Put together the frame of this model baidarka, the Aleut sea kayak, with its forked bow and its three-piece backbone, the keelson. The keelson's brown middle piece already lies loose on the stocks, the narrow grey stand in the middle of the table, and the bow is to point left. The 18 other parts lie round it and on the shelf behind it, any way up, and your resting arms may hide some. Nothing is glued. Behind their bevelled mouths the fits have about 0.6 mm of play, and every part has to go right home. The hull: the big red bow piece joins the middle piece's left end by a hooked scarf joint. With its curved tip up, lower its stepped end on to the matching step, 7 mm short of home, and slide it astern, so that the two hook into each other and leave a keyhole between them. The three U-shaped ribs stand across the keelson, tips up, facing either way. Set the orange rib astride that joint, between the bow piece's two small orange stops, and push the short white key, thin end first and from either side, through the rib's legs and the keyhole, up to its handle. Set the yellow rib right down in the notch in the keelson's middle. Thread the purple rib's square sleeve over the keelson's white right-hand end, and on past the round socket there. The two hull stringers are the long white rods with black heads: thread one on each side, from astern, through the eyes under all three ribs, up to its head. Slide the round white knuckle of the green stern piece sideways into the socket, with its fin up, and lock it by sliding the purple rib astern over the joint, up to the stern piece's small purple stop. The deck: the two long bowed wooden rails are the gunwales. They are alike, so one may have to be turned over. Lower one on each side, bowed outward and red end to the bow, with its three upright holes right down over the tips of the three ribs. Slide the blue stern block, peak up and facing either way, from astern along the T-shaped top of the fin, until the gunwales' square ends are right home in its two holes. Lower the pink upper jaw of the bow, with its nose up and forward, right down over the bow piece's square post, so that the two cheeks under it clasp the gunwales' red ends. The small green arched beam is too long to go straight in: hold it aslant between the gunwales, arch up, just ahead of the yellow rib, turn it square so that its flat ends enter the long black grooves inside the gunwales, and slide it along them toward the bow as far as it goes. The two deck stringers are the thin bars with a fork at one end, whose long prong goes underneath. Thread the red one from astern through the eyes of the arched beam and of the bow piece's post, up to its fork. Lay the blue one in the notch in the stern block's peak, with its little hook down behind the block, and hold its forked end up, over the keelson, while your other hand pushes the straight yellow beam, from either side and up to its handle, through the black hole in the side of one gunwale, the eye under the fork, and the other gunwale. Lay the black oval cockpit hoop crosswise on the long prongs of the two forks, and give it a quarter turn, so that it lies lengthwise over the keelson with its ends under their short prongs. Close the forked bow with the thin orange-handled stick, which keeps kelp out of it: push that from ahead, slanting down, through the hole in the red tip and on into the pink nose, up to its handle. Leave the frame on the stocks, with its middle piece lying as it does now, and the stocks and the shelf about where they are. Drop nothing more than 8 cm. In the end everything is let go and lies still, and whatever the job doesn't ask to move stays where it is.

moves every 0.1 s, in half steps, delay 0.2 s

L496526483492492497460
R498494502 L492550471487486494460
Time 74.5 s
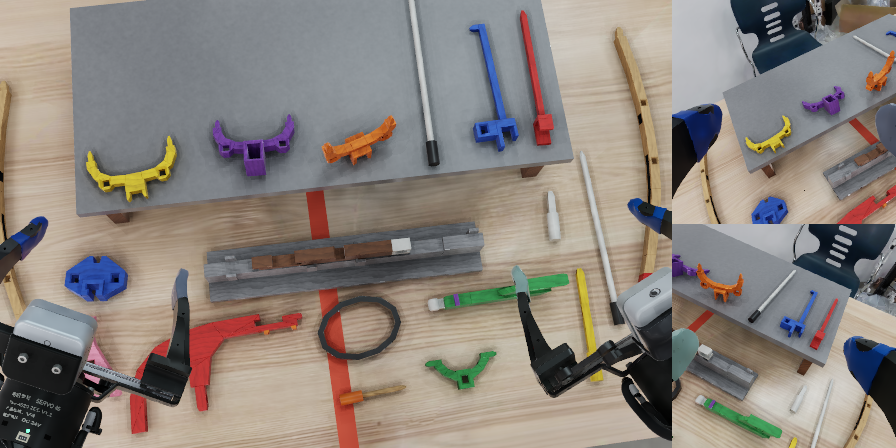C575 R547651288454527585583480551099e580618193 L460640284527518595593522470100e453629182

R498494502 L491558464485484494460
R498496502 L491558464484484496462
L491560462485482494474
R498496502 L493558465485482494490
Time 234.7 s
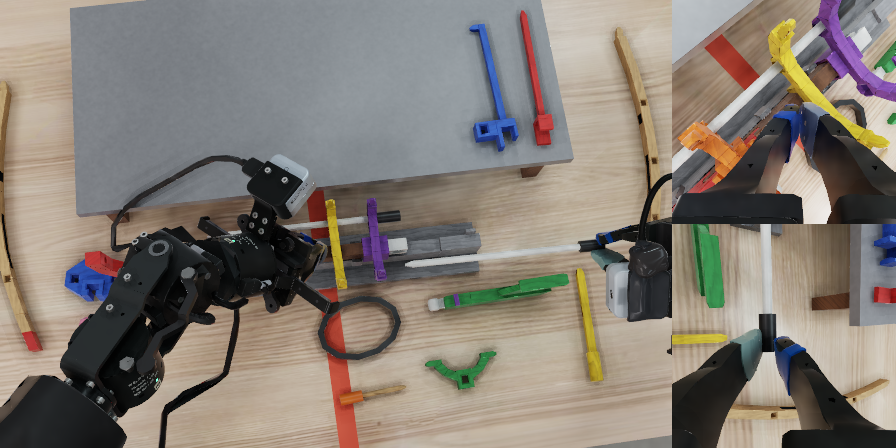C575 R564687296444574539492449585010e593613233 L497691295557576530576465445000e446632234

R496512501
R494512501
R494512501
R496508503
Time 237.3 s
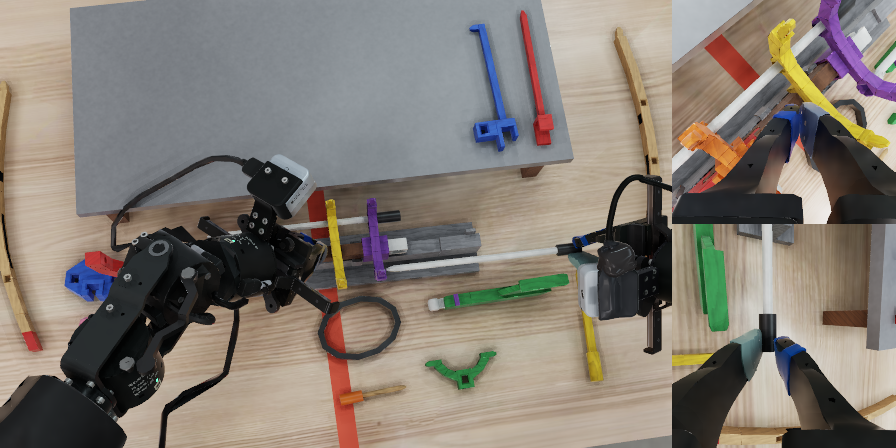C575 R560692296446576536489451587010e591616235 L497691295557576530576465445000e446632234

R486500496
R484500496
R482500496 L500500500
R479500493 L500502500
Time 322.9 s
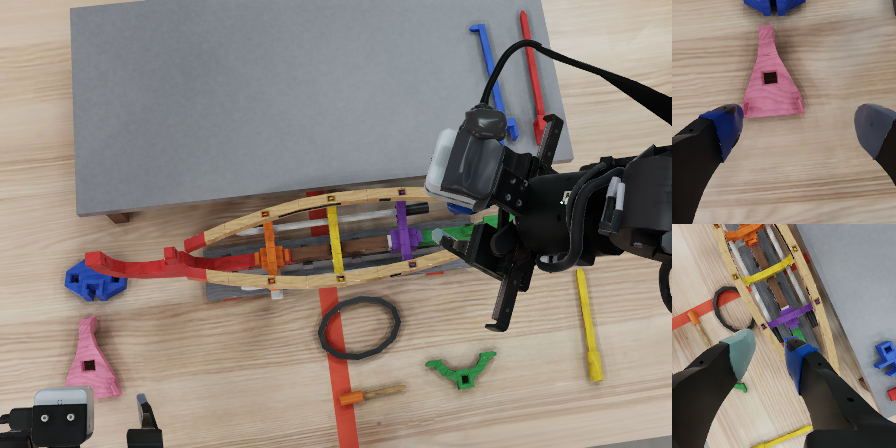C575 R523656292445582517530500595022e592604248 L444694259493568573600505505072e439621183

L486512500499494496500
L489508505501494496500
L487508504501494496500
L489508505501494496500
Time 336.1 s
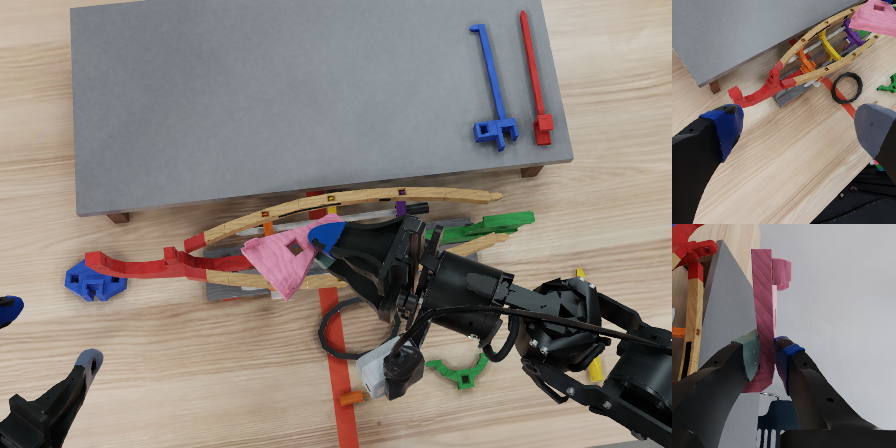C575 R495655290408514537496403525009e582624240 L450643270552552568584483449072e427605183

R528498504484504516492 L553484523518506502500
R534502504482504516492 L573484530520508501500
R524504503489502509492 L547484522516506500500
R522502503489502509492 L548492520516506500500
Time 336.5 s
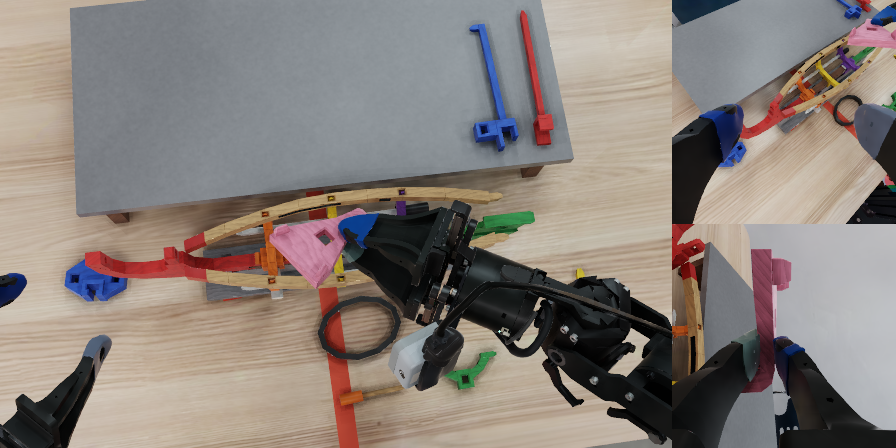C575 R501654292408507539508407536009e584623238 L455637273553542574583492445072e427604182

R526498503484502514492 L557500530520504501500
R531500506482504516492 L573502532522508499500e484522544
R522504503489502509492 L550498521514506500500e488512533
R522502505489502509492 L546504520514506502500
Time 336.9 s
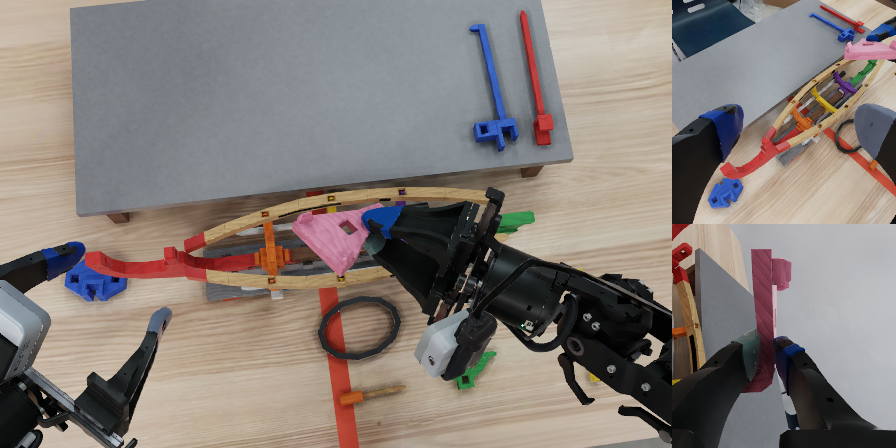C575 R506653293408502540517412544009e585622237 L466636278555533577581500442072e426608187

R525498507484502514492 L555508527522504503500
R531500510482504516492 L569512531522506499500
R522504505487502508492 L546506522514504498500
R520502505487502508492 L543504524514502498500
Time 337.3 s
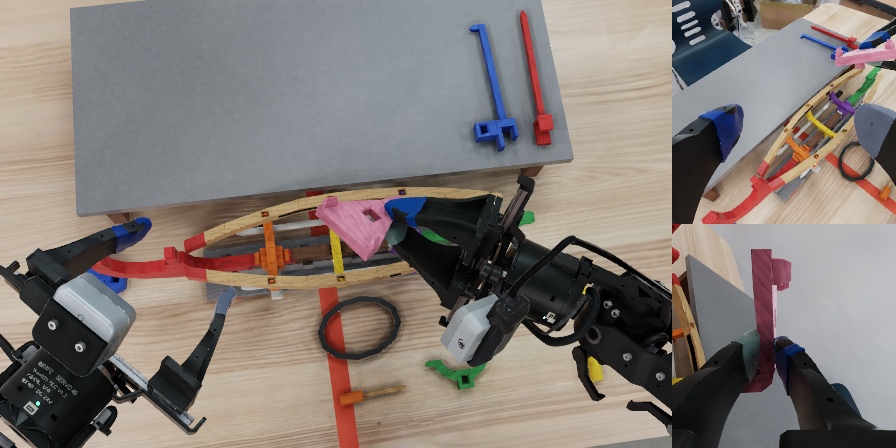C575 R510652295409497542526418551009e585622236 L477638282558525578578509439072e427615193

R523496509484502514492e497506490 L553510529520502501500
R528498514482504516492 L569514531522506499500
R519500511489504511492 L541510524514504500500
R512498514486502514492 L539508529512502500500
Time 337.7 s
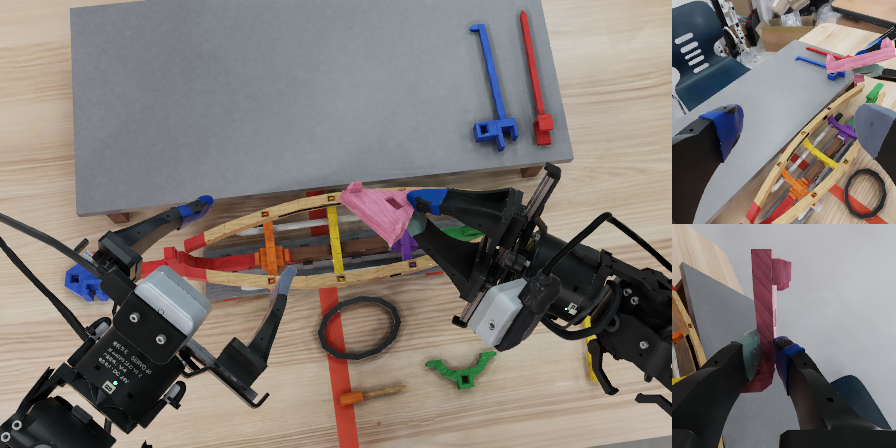C575 R514651297410494544534426559009e585622236 L487640287560515578577517438072e434625198

R513494524477502523492 L547510538514502502500
R511496522484504516492 L543506528510502499500
R488498517484504516492 L516502514
R466502512477504523492 L501500504
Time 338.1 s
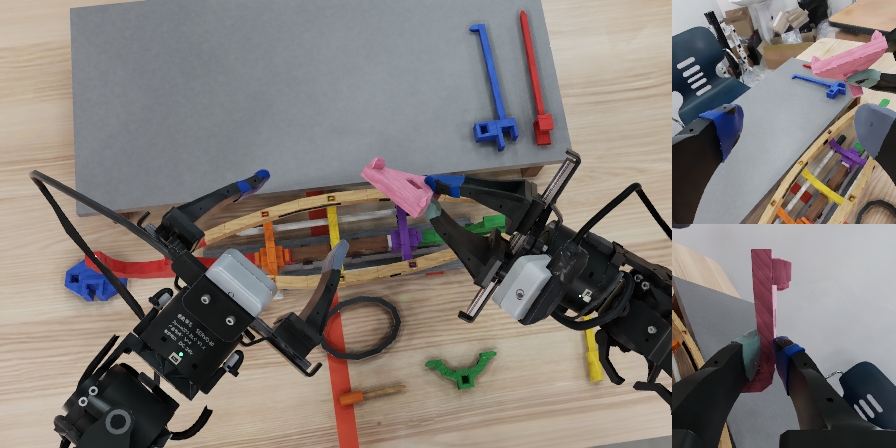C575 R517651300412489547543439566009e583624235 L497642293562508578575523438072e440632204

R453506508474504529492
R453508504474504529492
R472508500484502516492
R474508499484502514492
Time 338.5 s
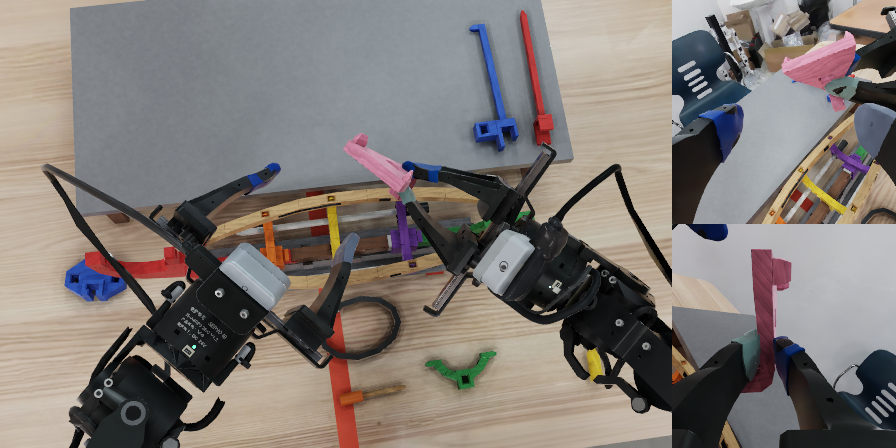C575 R511651303417482552554457572009e579628236 L497643294562508578575523438072e442633205

R474510499482504516492
R468508496482502518492
R482508496489502509492
R486510496491502507492
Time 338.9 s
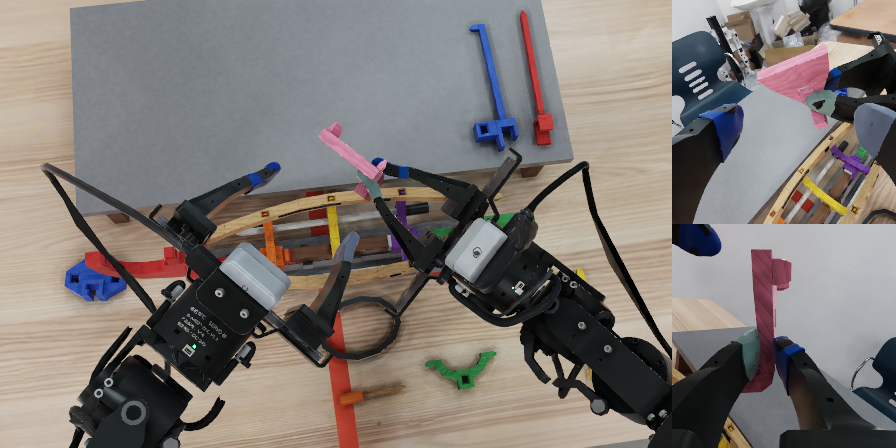C575 R505651303420478556560472575009e574631236 L497643294562507578575524438072e442633205

R486508496489502509492
R484506496489502511492
R486508496489500509492
R484508496489500509492
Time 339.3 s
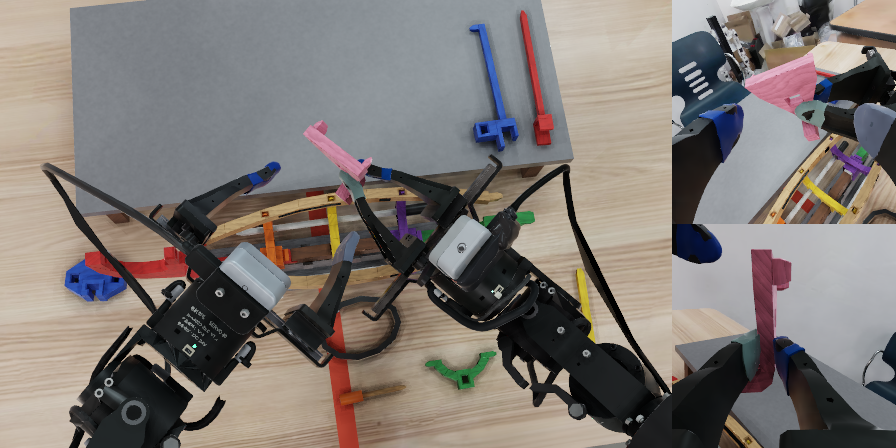C575 R502652303422477559563480575009e571633235 L497643294562507578575524439072e442633206

R484508498489502509492
R490506497493502505492
R497506496
R503506496
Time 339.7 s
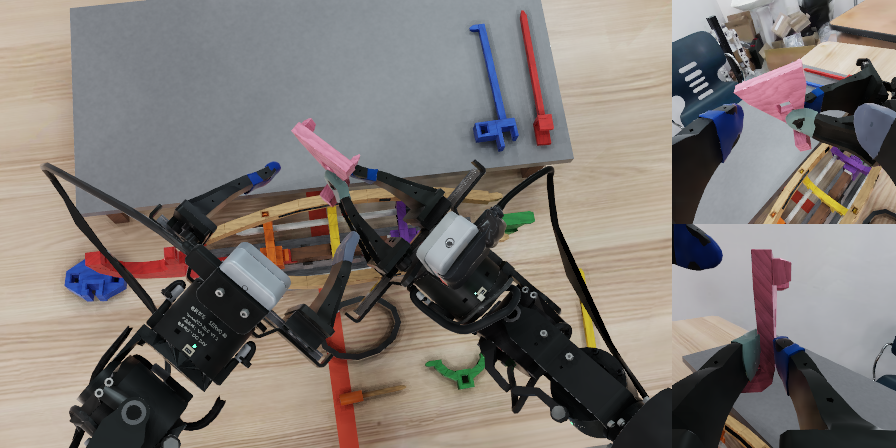C575 R499653303424476560564488576009e568634235 L497643294562507578575524439072e442633206

R501506496
R500506498
R500504498
hold
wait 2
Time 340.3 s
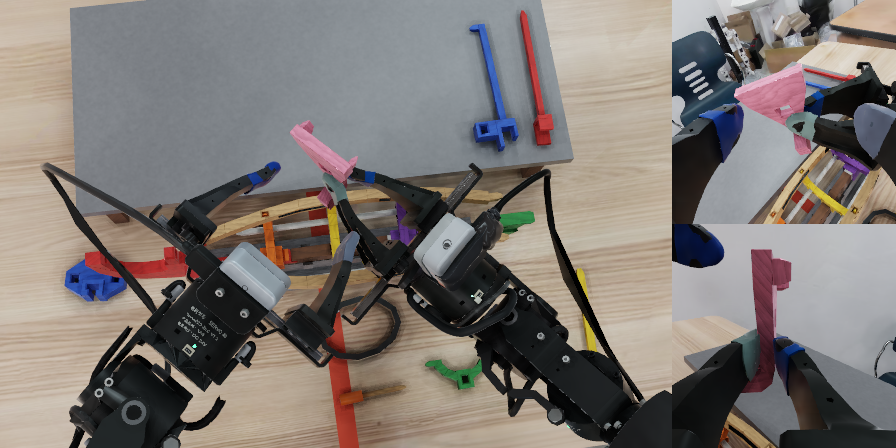C575 R499653303424476561564489576009e568634234 L497643294562507578575524439072e442634206

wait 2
R528502488493504509492 L513498496488504496500
R556502475486508516492 L523498493479506493500
R567504468484510518492 L532490490479506491500
R567500468486510518492 L532490490477506493500
R562498470486510518492 L532492490477508493500
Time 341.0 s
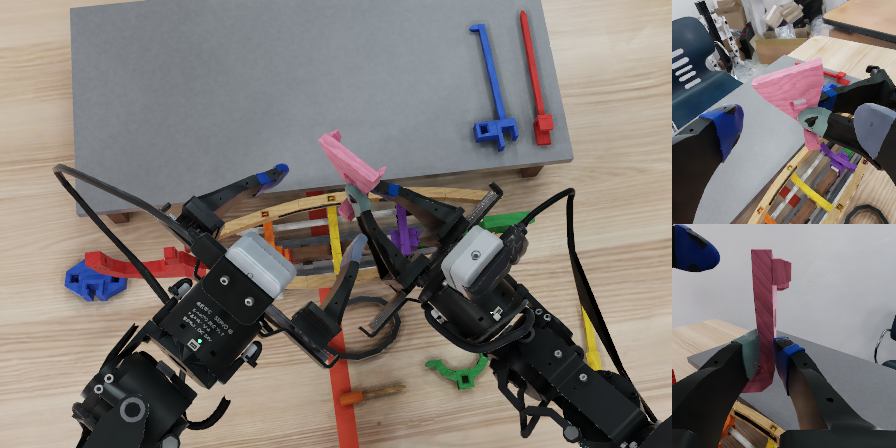C575 R506654300429476566568500573009e571634230 L500643293563513577575516436072e442634206

R556500473488508515492 L527490491481506493500
R539500481492504511492 L519494492487504494500
R519498490497502506492 L523494491483506494500
R506496497 L527496491477506493500
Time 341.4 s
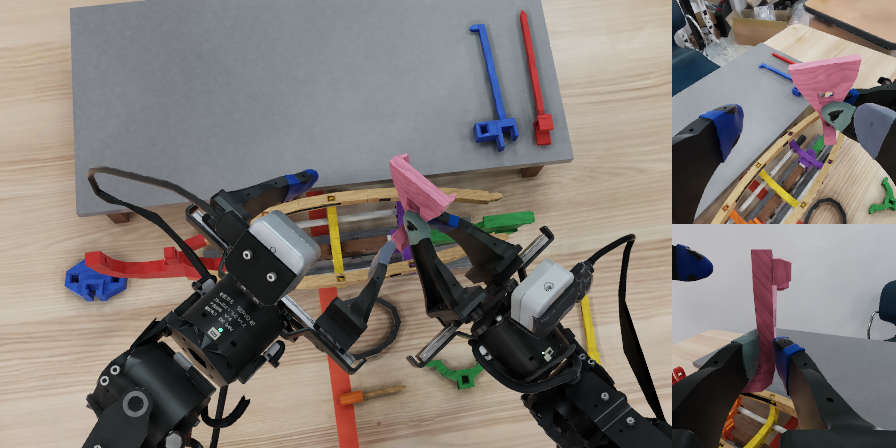C575 R517655294436475573572514568009e576632223 L505642292566521572573502432072e445635208

R502494500 L529490492479506493500
R502496500 L517492496490504497500
R502496500 L512496500494502497500
L514502502492502497500
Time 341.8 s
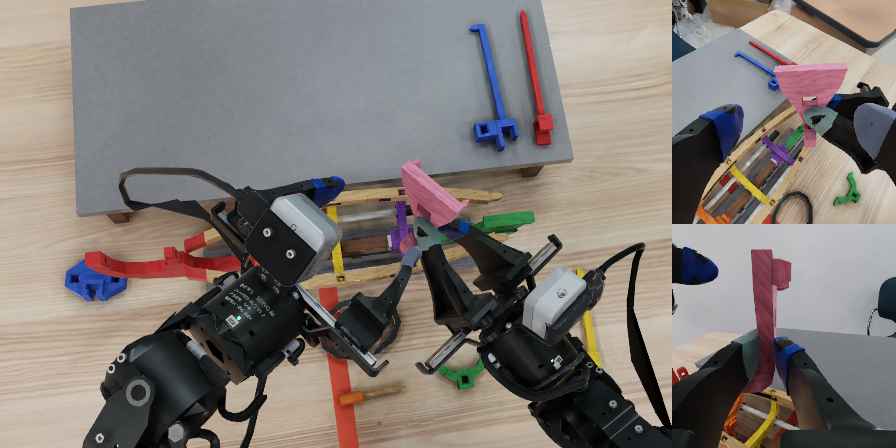C575 R518655294437475573572516568009e577631222 L510641290569528566571489430072e447637211

L516502502492502497500
L514502504492502499500
L516502502492502499500
L514502504492502497500
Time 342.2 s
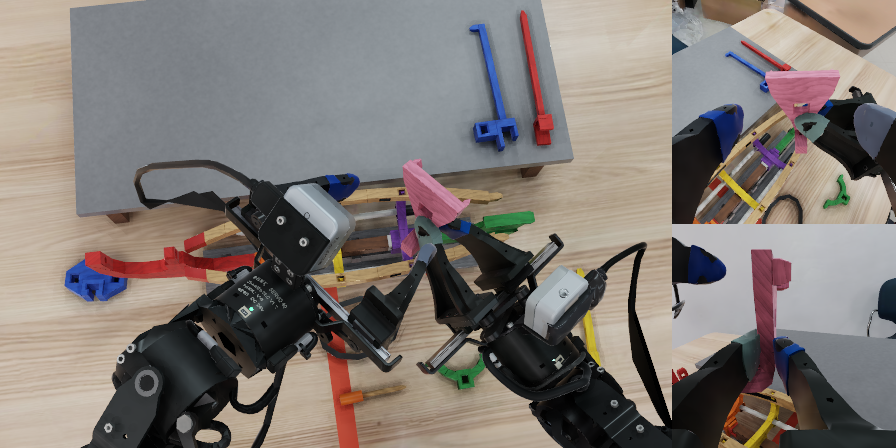C575 R518655294437475573572516568009e577631222 L512641291571530564570485430072e449638213

L508502501
hold
hold
hold
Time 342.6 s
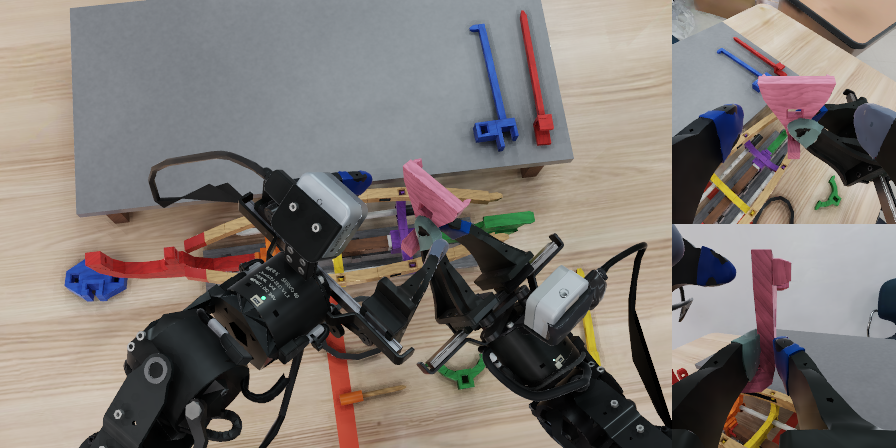C575 R518655294437475573572516568009e577631222 L514641291572531562569482430072e450638215

L509506507
L516510514500498500500
L516510516
L511506509
L507504509
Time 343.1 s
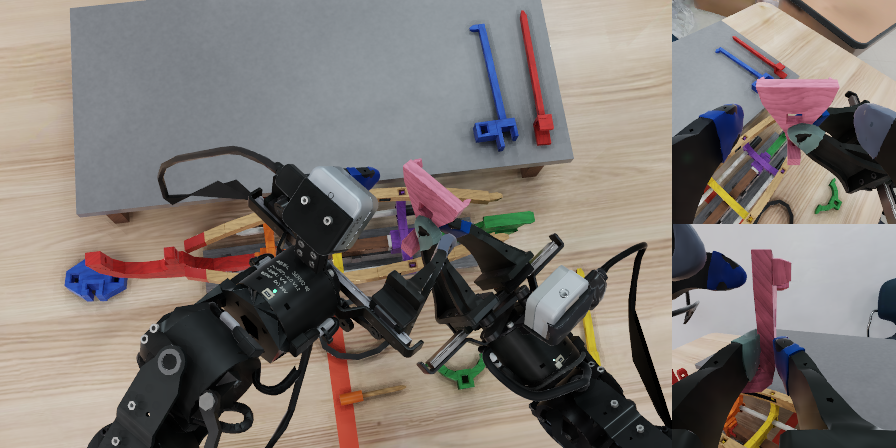C575 R518655294437475573572516568009e577631222 L516643293572532562569481430072e452639216

L509504509
L511506511
L511504509
L511504509
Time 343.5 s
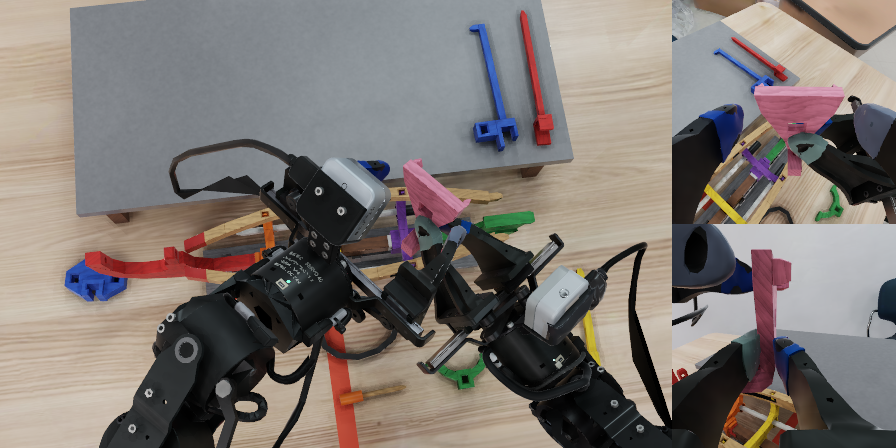C575 R518655294437475573572516568009e577631222 L518644295571532562569481430072e454639218

L507502507500500500474
L501502504500500500474
L500500500500500502485
L500500500500500502489
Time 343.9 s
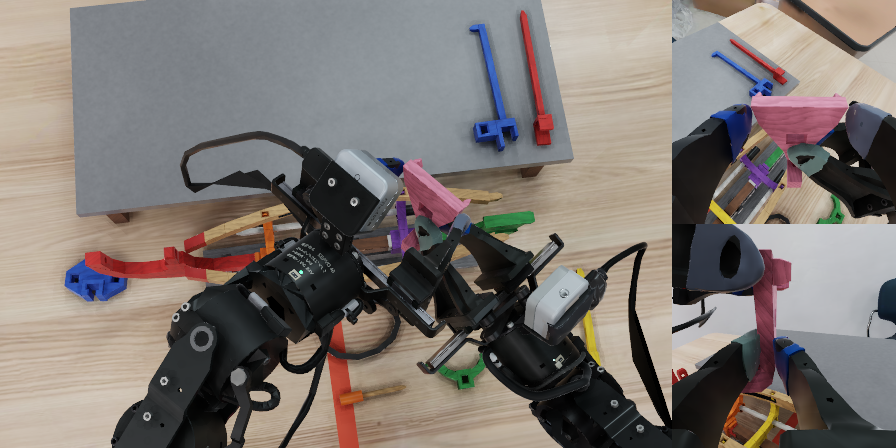C575 R518655294437474573572516568009e577631222 L520644296571532562569481430059e455639220

L498500500502500500489
L498502500500498500489
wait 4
R500502500500500500514
R500502500500500500514
R500500500500500500511
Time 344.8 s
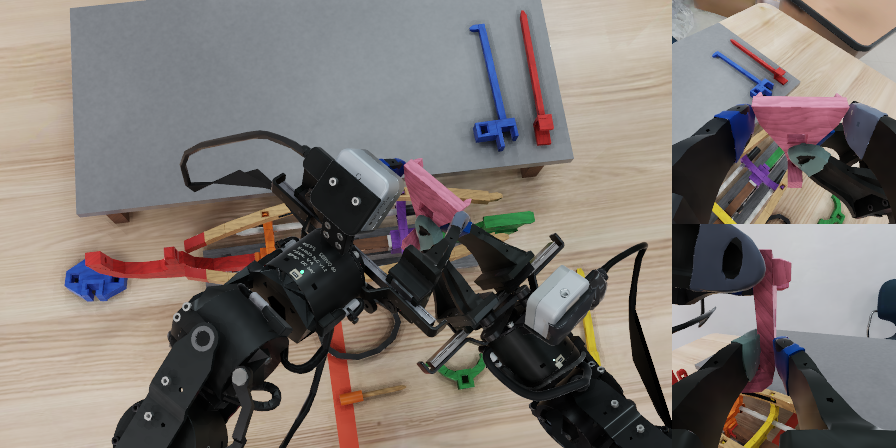C575 R518654294437474573572516568010e577631222 L520644296571532563570481431057e455639220

hold
hold
hold
hold
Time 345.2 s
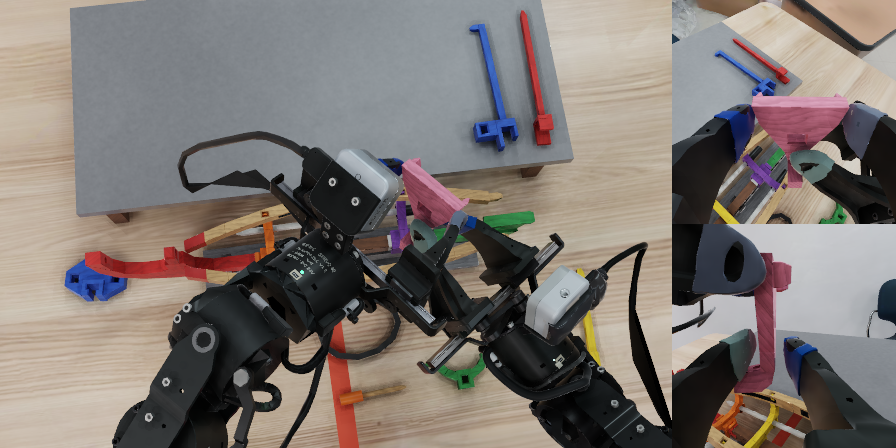C575 R518654294437474573572516568022e578631222 L520645296571532563570482431057e455639220

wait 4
R519508478
R538516457
R531518464
R512520473488500484500
R499518474479502473500
R488518472476502469500 L480490481
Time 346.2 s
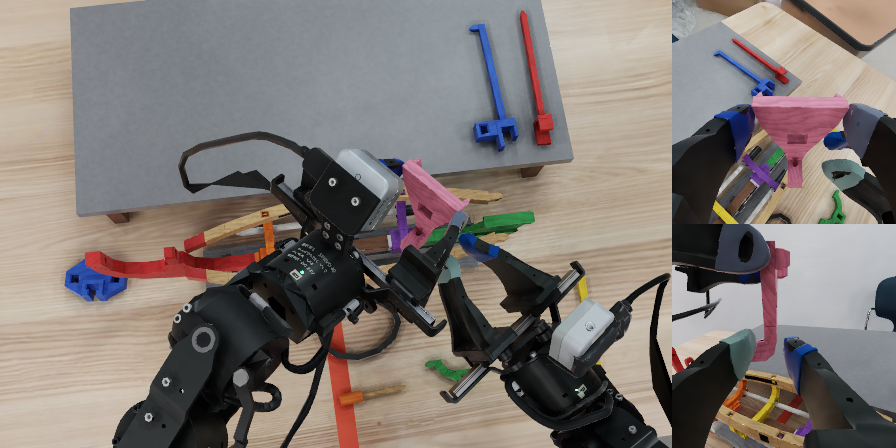C575 R523657288437476574572516567022e580628219 L520645296571532563570481431057e455639219

R475516477476500471500 L458480464
R481506487486500484500 L463484473
R479506487486500484500 L468494482498506514490
R476516487479502473500 L464502483490514527490
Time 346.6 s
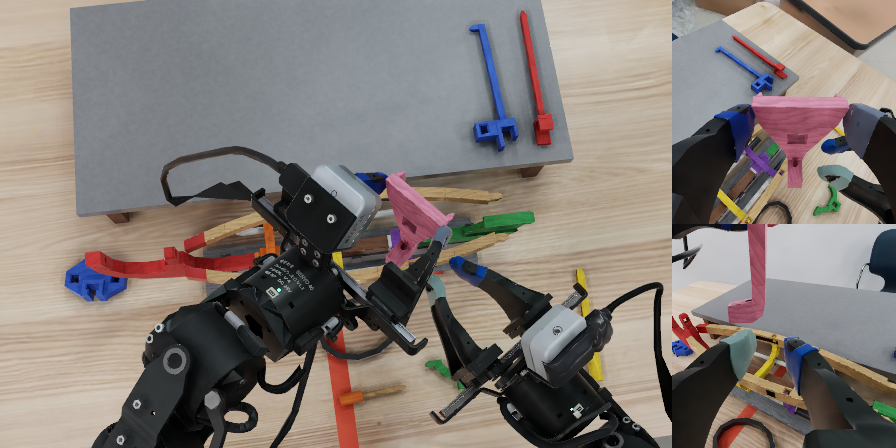C575 R521661284435500576576510564022e586624216 L516642292571532563570481431057e451638217

R466514481476500471500 L454506494491516535490
R464512481476500471500 L455506504494514533490
R464512481476500471500 L457516506492514533490
R464510483478500471500 L457518508491514535490
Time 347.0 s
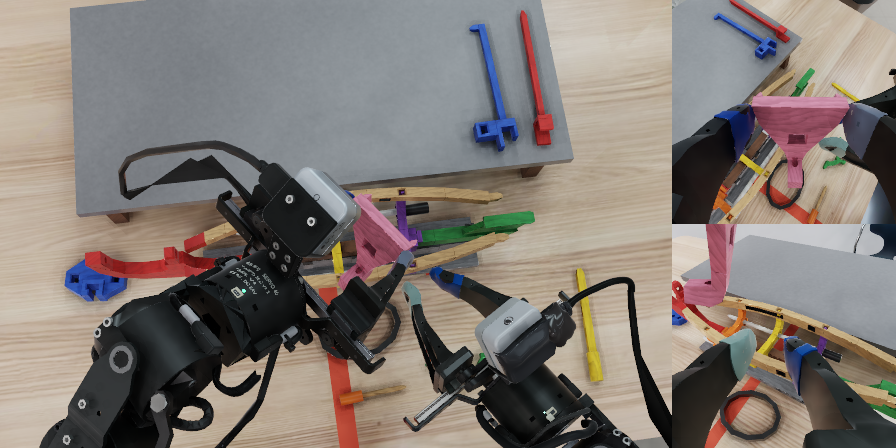C575 R517664281440524576579505561022e587622215 L509645288570549553566487426057e445636219

R474498495488500486500 L454522510491514535490
R486490500e491508495 L457522508492516533490
R498496502e493504491 L457524508489516535490
L457522508489516535490
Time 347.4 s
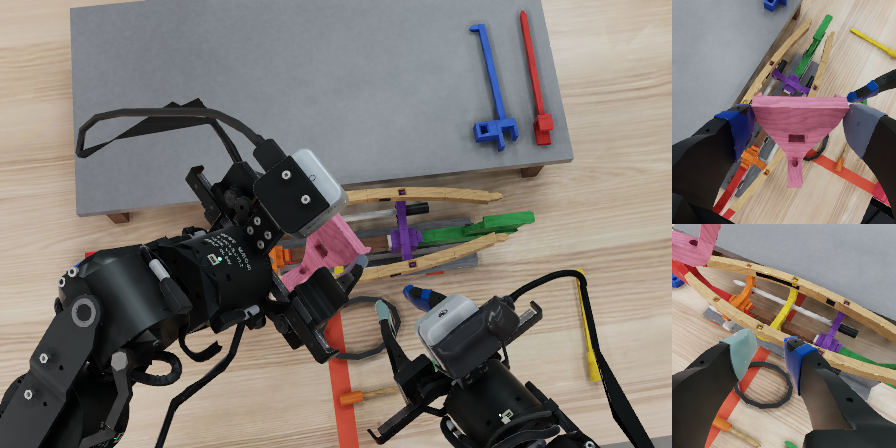C575 R512666278445543572579500561022e586624216 L500649289561568541559496419057e441632226

L457522508489514535490
L455522508489514535490
L457522506489516535490e481462540
L457522508490516533490e480458542
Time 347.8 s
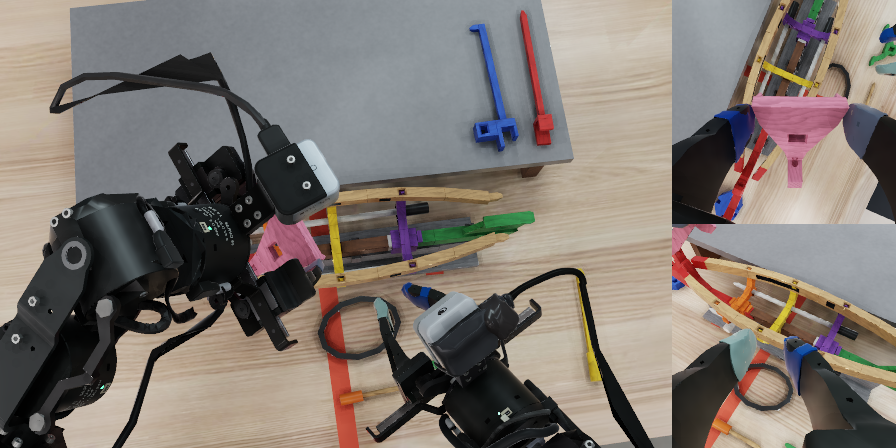C575 R512666279445543572579500561022e585624216 L492654289547584528549501413057e439627234

L453522508489514535490
L453522508489514535490
L457522508489516535490
L461522507489516535490e499462538
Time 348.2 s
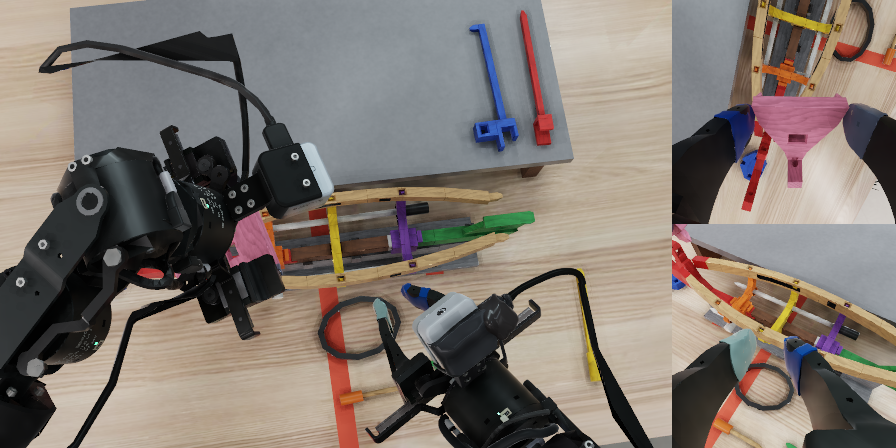C575 R512666279445543572579500561022e585624216 L483659290528595516538504408057e437621241

L459522507489514535490e497458538
L455520508489514535490
L455520508490514533490
L469518506492514527490
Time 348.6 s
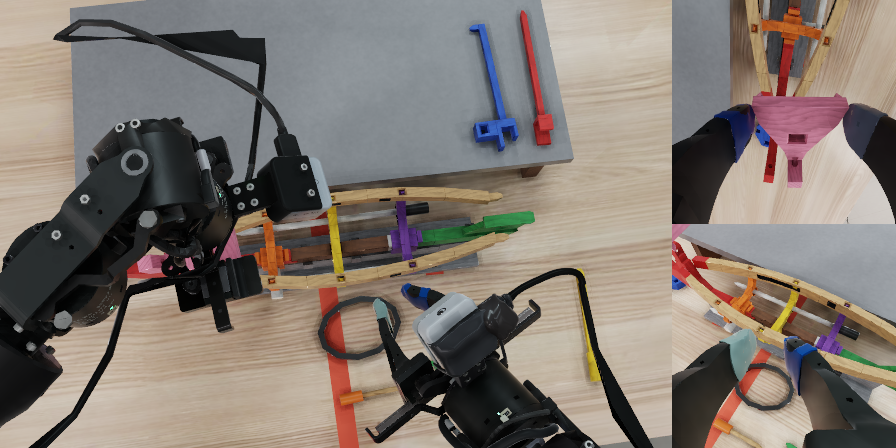C575 R512666279445543572579500561022e585624216 L476664290507600505526503404057e438616247

L473514507495510524490
L483514508496506516490
L489514507499502508490
L491512505501500506490e501484510
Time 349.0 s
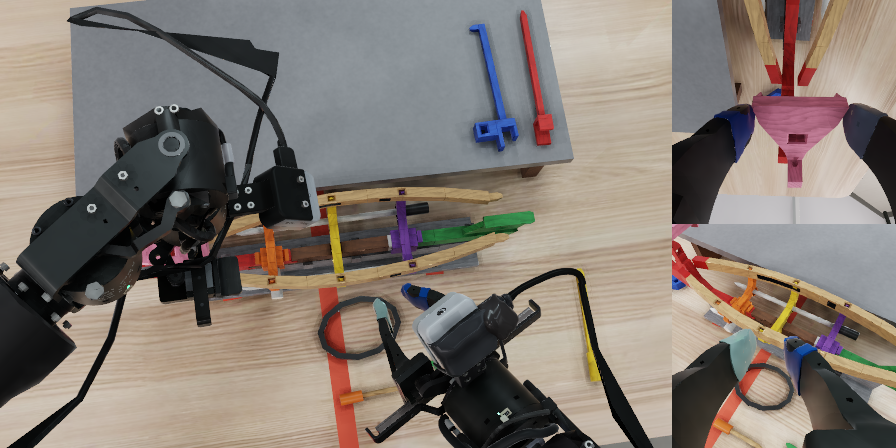C575 R512666279445543572579500561022e585624216 L470668290490599499518501402057e439613251

L496512503499502506490e500482512
L491510505499502506490
L493510507
L495510505501502504490
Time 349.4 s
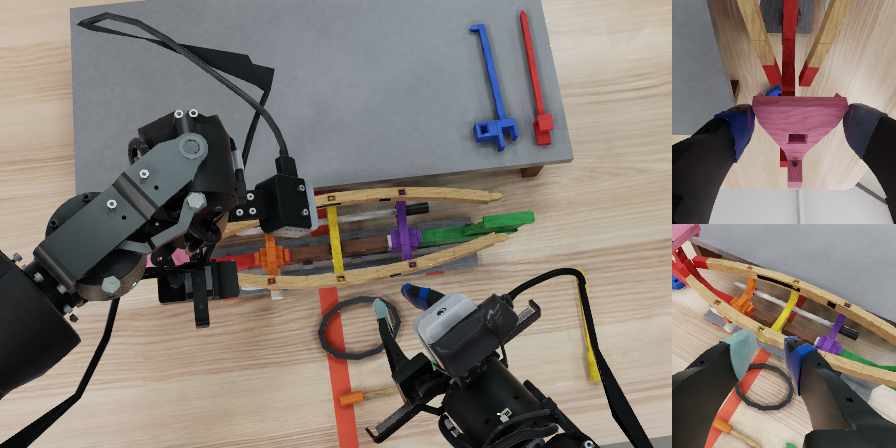C575 R512666279445543572579500561022e585624216 L468671290486599497516500401057e440611253

L497506504
hold
hold
hold
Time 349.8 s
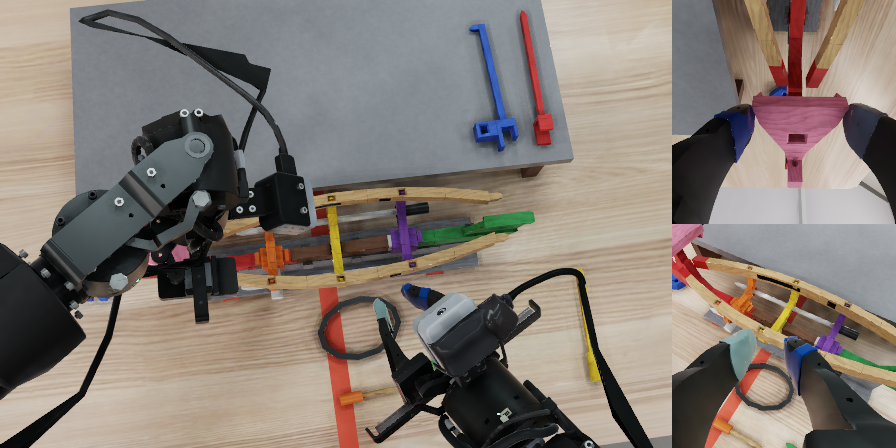C575 R512666279445543572579500561022e585624216 L468673291484599498516501401057e441611253

L500506500
L502512500
L502514500
L502508500
hold
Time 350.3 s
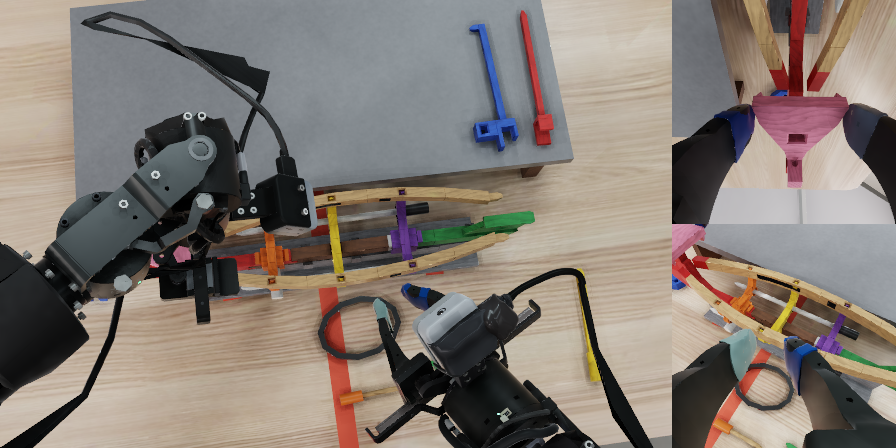C575 R512666279445543572579500561022e585624216 L468674291484599499516501401057e441612253

hold
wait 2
L500506500
L500512500
L500516500
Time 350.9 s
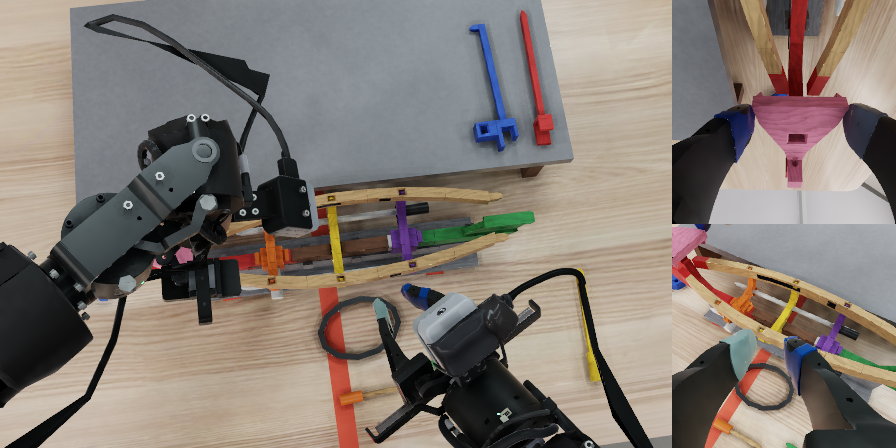C575 R512666279445543572579500561022e585624216 L468675291484599499515501401057e442612253

L500510500
L500510500
L500512500
L500514498498500500490
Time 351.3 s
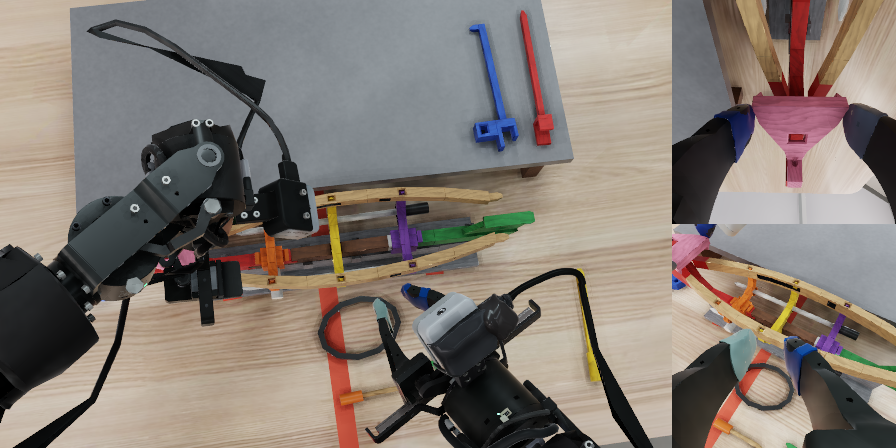C575 R512666279445543572579500561022e585624216 L468677291484599499516501401057e443613253

L500514498
L498516500e507516493
L498516500e507518493
L500510498
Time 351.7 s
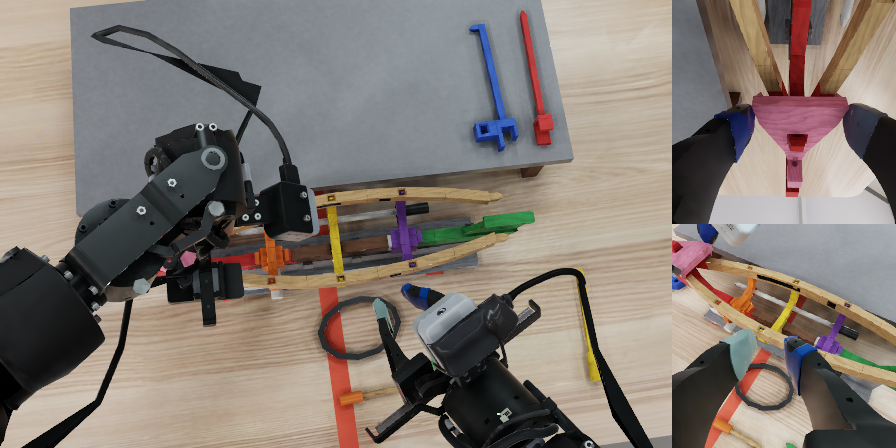C575 R512666279445543572579500561022e585624216 L468680291484599498515501401057e444614253

hold
L498504498
hold
hold
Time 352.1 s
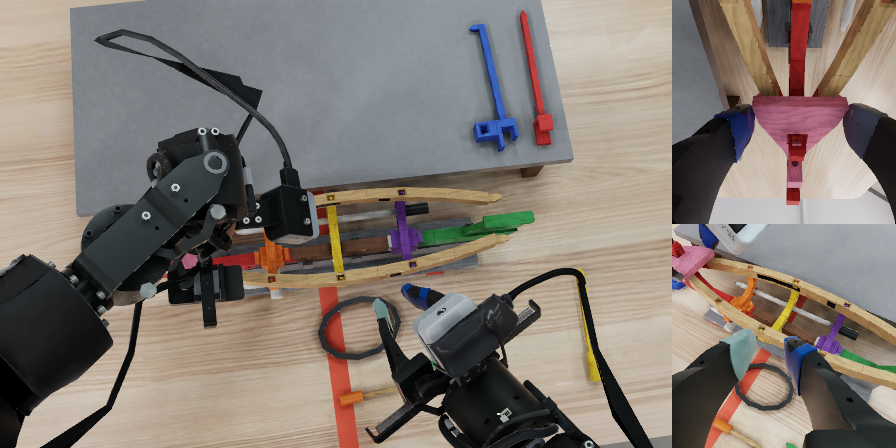C575 R512666279445543572579500561022e585624216 L468681291484599498515501401057e444616252

L500500500
hold
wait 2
L500500500500500500525
L500500500500500500525
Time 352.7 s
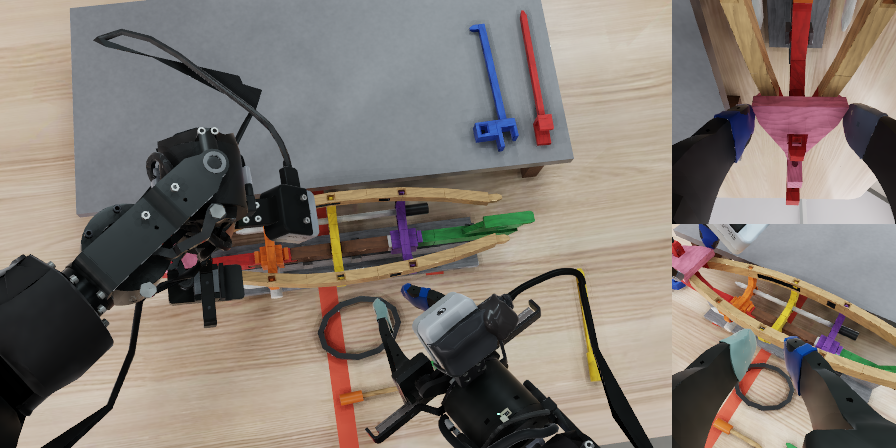C575 R512666279445543572579500561022e585624216 L468681291484599498515501401057e445616252

L500500500500500500517
hold
hold
hold
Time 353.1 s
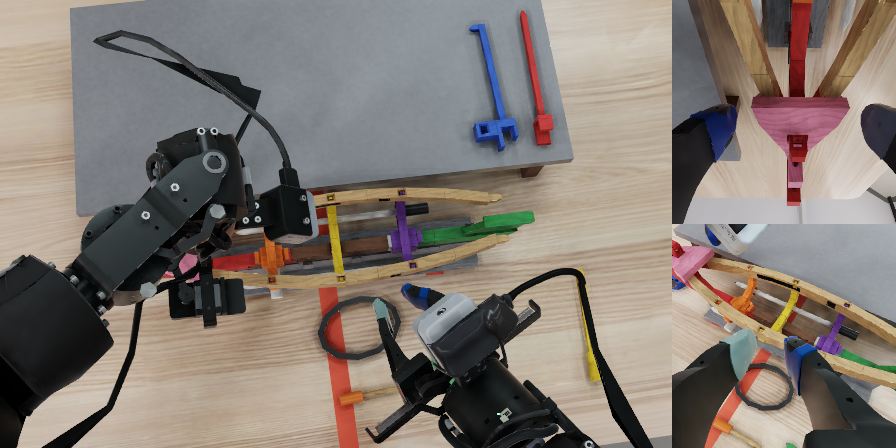C575 R512666279445543572579500561022e585624216 L468681291484599498516500401080e444616252

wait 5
L502470500
L504440501
L499436506511490493500
L489448507522480487500
L472472494522476483500
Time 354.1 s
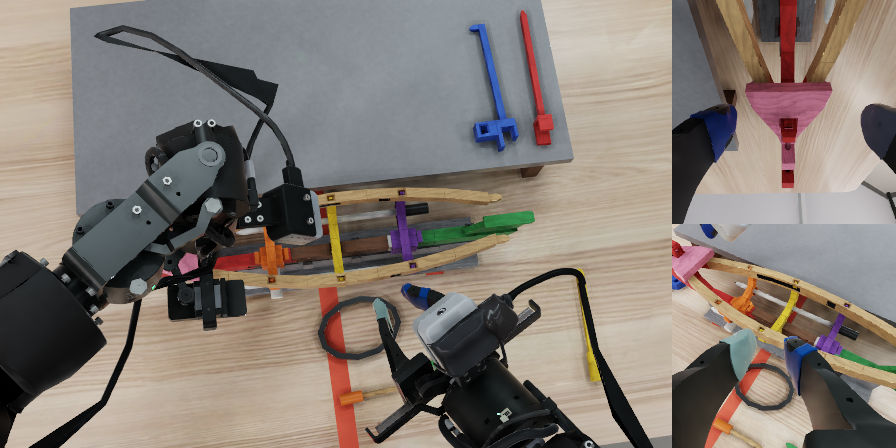C575 R512666279445543572579500561022e585624216 L469675290485599497516500401080e442615252

L467488490523476481500
L462500483520474483500
L462500483520474483500
L462500483521474481500
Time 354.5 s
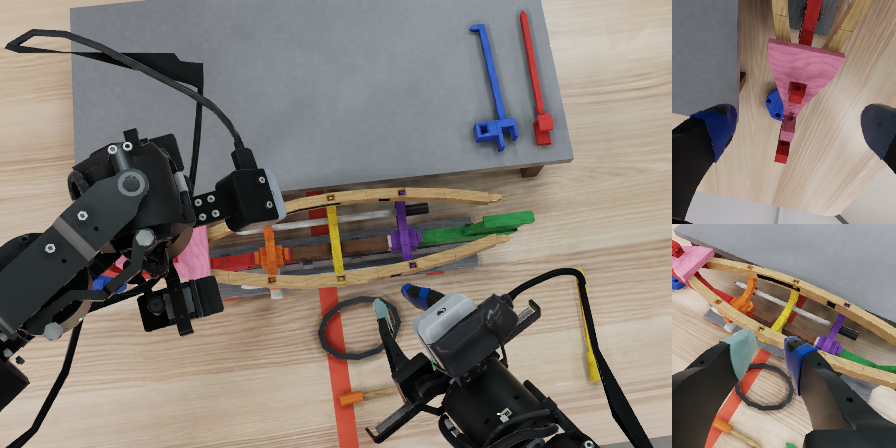C575 R512666279445543572579500561022e585624216 L463670290495599511533512406080e432612244

L460500483520474483500
L460500483520474483500
L462500483520474483500
L460506483520474483500
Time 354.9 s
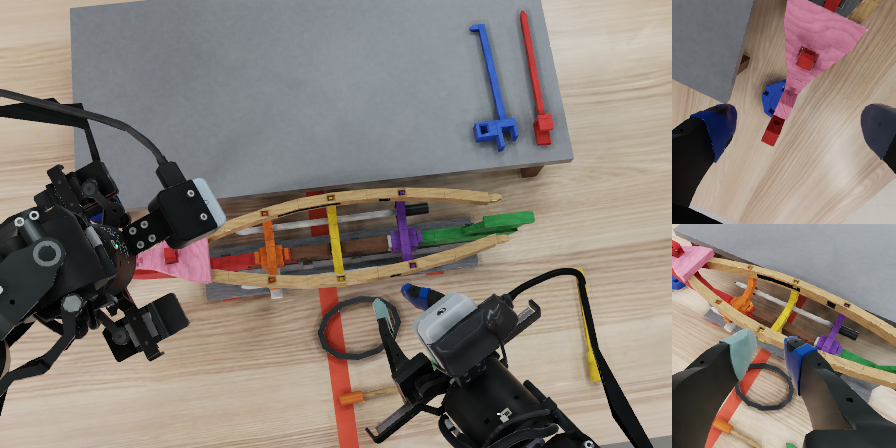C575 R512666279445543572579500561022e585624216 L456670287505596527551520417080e423610231

L460510483518474482500
L462518483518474484500
L464522485520474484500
L470532484518474482500
